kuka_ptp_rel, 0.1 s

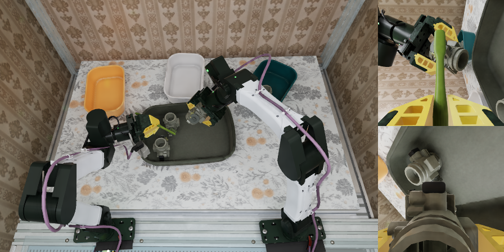R joints 27 110 98 -54 -26 70, 350 -12 172, 8 56 -83, -53 -68 -51, 59. L joints -8 82 28 45 67 97, 299 127 195, 30 -95 -6, -6 5 -100, 12. Camera -154 -19 956, 50 4 -86, 1 -100 -5

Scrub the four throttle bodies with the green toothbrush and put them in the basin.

R: PTP_REL {A1 0.45, A2 1.22, A3 0.75, A4 -1.41, A5 -5.57, A6 -2.99}
R: GRIP(17.6)
L: PTP_REL {A1 1.62, A2 -1.98, A3 -2.30, A4 3.35, A5 1.42, A6 1.91}
L: GRIP(0.0)
